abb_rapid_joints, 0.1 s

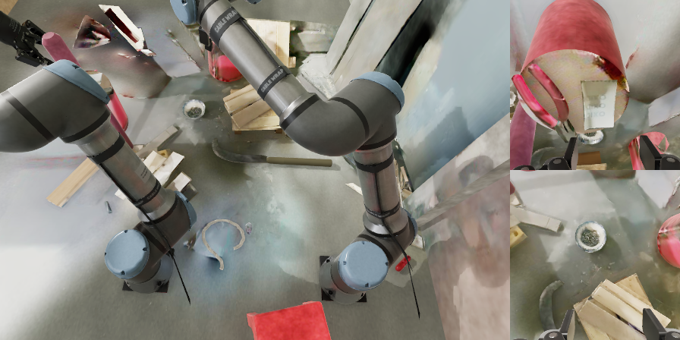R joints -45 -123 -39 -98 92 -25, 617 135 392, 8 14 -99, 94 -35 3, 63. L joints -38 -119 -54 -114 64 -42, 577 647 334, 19 -47 -86, 98 16 13, 58. Camera -178 -17 1019, 48 0 -87, 4 -100 2
T_ROB_R: MoveAbsJ [-45.0,-123.4,-39.2,-98.3,92.1,-24.9], vmax, fine, tool0;
T_ROB_R: g_MoveTo 63.2;
T_ROB_L: MoveAbsJ [-37.9,-118.8,-54.0,-113.9,64.2,-41.5], vmax, fine, tool0;
T_ROB_L: g_MoveTo 58.4;

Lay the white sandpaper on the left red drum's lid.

T_ROB_R: g_MoveTo 63.4;
T_ROB_L: MoveAbsJ [-37.9,-118.9,-53.3,-114.3,64.3,-41.4], vmax, fine, tool0;
T_ROB_L: g_MoveTo 58.7;
